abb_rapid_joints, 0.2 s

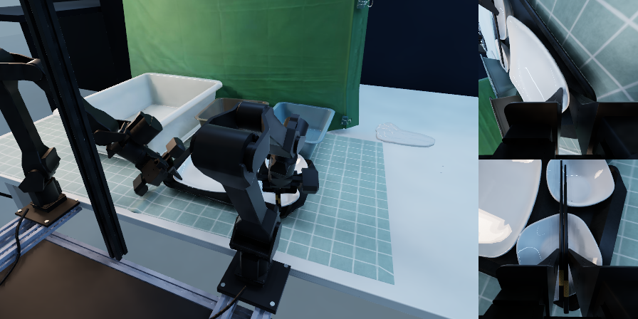R joints -3 62 25 -25 -10 -18, 237 -280 40, 46 16 -87, 31 -95 -1, 11. L joints -60 88 32 7 -9 80, 201 10 29, 46 -48 -74, -51 55 -67, 5. Camera -384 -429 533, 78 33 -53, 38 -92 -1
T_ROB_R: MoveAbsJ [-2.7,61.9,24.5,-25.0,-10.4,-17.7], vmax, fine, tool0;
T_ROB_R: g_MoveTo 10.7;
T_ROB_L: MoveAbsJ [-59.7,87.9,31.6,7.2,-9.1,80.5], vmax, fine, tool0;
T_ROB_L: g_MoveTo 4.5;

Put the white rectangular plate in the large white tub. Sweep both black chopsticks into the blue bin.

T_ROB_R: MoveAbsJ [-2.9,61.0,25.4,-26.7,-10.5,-17.8], vmax, fine, tool0;
T_ROB_R: g_MoveTo 0.0;
T_ROB_L: MoveAbsJ [-59.4,85.9,32.0,4.4,-8.5,80.7], vmax, fine, tool0;
T_ROB_L: g_MoveTo 0.0;
